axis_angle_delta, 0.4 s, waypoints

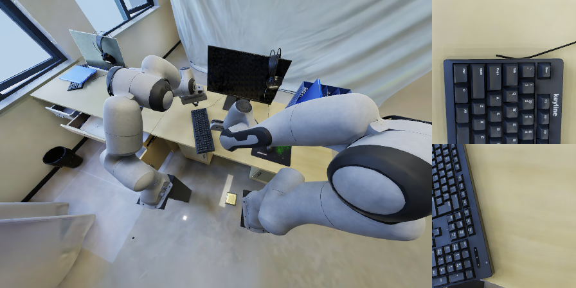R 337 -56 226, 15 23 -96, 11 -97 -21, 0. L 626 219 124, -7 -13 -99, 36 -93 10, 0. Camera -90 -80 867, 46 9 -88, 19 -98 0

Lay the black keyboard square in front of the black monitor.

right position: -6.2 8.3 -7.4; rotation: -0.71 0.03 0.70 16.1
left position: 0.7 0.1 0.0; rotation: -0.61 -0.77 0.19 2.6
